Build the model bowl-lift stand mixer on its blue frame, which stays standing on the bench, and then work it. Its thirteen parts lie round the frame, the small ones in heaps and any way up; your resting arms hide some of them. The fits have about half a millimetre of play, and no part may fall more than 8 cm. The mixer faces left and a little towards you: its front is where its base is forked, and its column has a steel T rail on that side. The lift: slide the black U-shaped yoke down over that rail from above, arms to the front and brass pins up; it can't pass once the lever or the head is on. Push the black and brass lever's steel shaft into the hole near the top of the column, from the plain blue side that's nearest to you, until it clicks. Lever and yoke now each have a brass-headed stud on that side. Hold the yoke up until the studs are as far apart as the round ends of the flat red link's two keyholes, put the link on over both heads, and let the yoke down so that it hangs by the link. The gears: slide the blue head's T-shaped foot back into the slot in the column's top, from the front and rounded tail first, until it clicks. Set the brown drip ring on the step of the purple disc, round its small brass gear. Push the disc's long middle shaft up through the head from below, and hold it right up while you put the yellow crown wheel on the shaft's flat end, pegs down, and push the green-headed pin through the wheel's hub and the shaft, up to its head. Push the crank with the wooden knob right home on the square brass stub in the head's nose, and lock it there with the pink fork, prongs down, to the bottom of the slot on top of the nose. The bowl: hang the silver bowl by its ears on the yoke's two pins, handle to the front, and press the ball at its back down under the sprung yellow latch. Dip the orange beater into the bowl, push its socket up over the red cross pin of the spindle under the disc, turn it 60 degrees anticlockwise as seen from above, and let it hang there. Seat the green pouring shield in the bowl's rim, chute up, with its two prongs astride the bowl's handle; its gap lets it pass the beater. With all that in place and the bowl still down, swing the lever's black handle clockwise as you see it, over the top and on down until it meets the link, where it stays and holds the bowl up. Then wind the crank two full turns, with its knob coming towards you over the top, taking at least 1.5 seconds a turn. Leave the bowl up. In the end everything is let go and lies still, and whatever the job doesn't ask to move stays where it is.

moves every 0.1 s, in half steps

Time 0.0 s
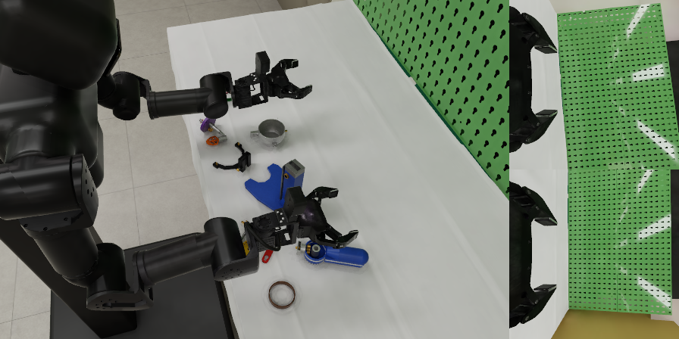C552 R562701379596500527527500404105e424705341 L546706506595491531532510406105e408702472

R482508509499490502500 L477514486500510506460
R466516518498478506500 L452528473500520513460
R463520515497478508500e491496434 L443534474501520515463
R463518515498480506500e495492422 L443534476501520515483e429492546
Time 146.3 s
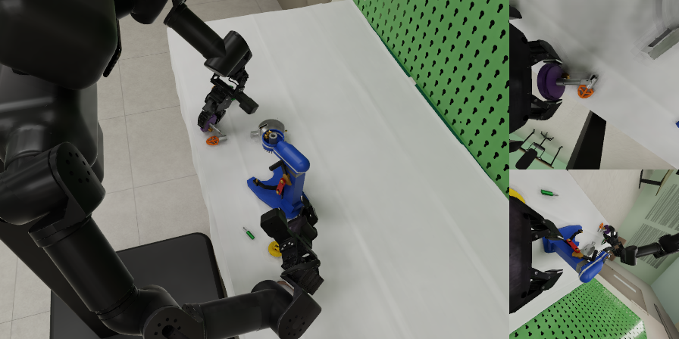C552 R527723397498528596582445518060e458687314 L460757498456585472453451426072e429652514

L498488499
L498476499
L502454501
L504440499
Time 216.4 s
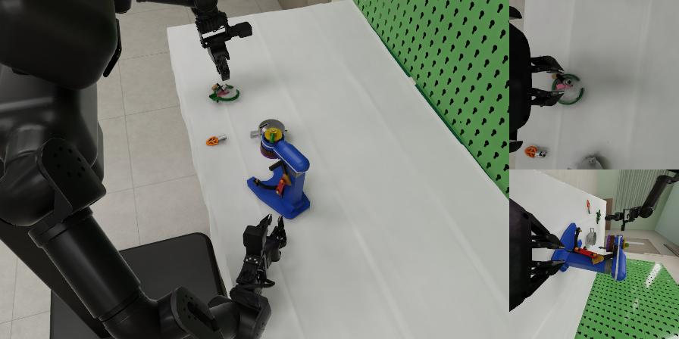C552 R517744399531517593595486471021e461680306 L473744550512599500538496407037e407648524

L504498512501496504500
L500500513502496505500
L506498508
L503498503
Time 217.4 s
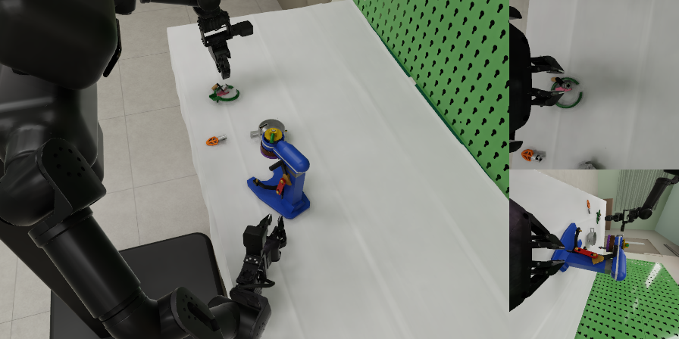C552 R517744399531517593595486471021e461680306 L473745552510600502540498408037e410649523

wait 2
L503524491501502503500
L506550483503504503500
L501560484
L498554495
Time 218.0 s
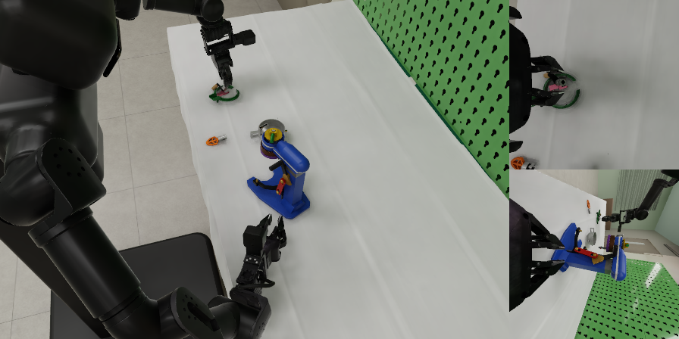C552 R517744399531517593595486471021e461680306 L475753550509600503538499408037e412652522

L498540499
L497530497
L496518499500500500471
L496508499499500502471
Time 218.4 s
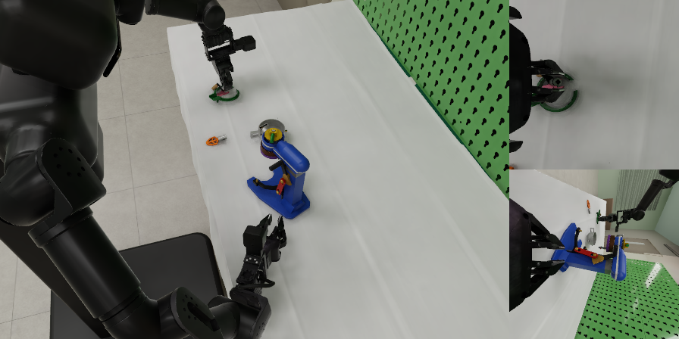C552 R517744399531517593595486471021e461680306 L475757550509600503538499408022e414655520

L496504499499500502482
L496502499500500500490
L496502499500500500490
L496502501500500500490
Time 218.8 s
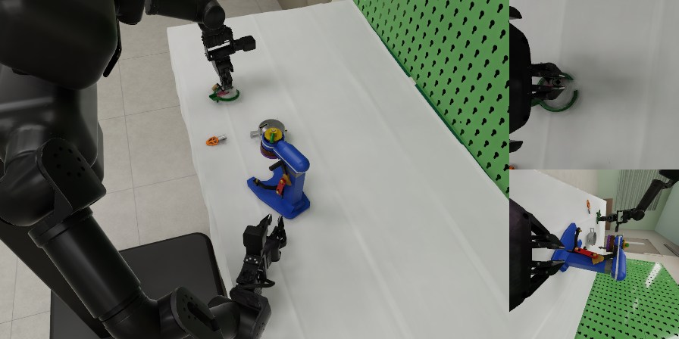C552 R517744399531517593595486471021e461680306 L475757550509600503538499408018e414655520

L498490499
L498476499
L502454501
L506438502
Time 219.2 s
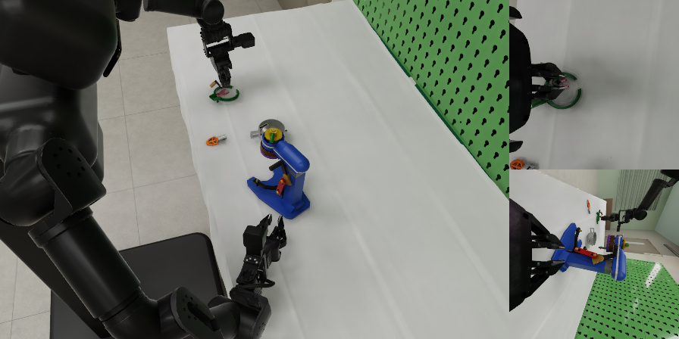C552 R517744399531517593595486471021e461680306 L473752549508600503538500408018e412653522

L507458504
L508484503
L504496499
L504496499
L502496501
L502498501
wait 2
L514494473511506498490
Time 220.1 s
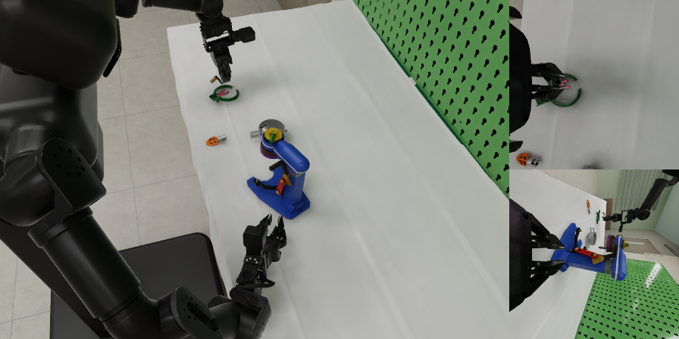C552 R517744399531517593595486471021e461680306 L475748550509599505538501408018e410651523

L523490445522514493490
L516496442515516494490
L508498446516514495490
L516494440523516493490
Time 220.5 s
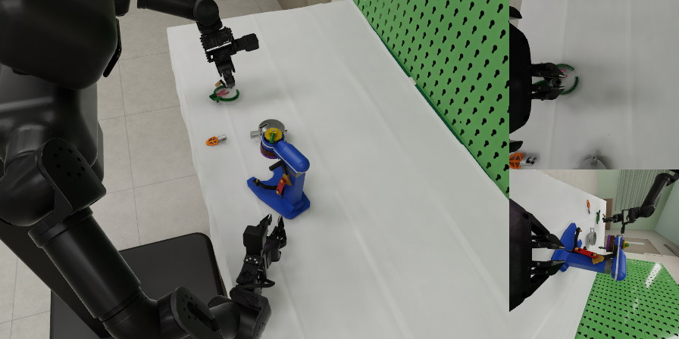C552 R517744399531517593595486471021e461680306 L480746539516597519529514405018e405651524

L512498441516514495490
L513498443516514495490
L516496440521516494490
L514498441516514495490
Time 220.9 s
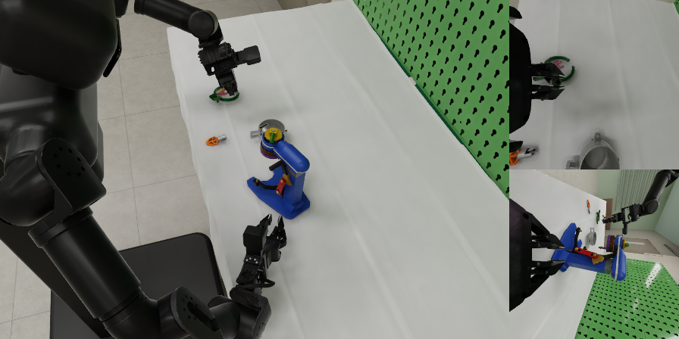C552 R517744399531517593595486471021e461680306 L484744528523592531521527406018e403652524

L514500439516514495490
L518496436522516493490
L515500438516516495490
L515504438518516496490
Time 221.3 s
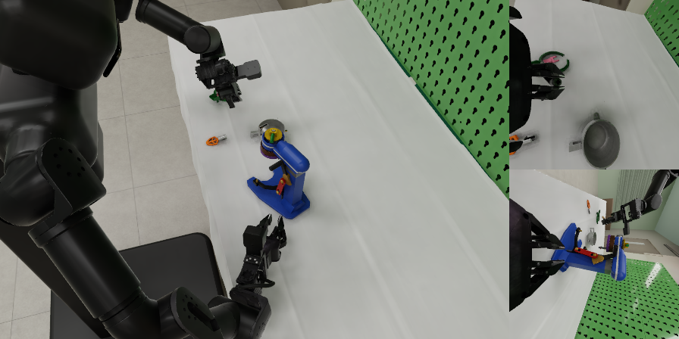C552 R517744399531517593595486471021e461680306 L488742518531585542513540409018e406655522

L522504436526518492490
L513510445514514496490
L499534472509510499490
L499546496514510496490
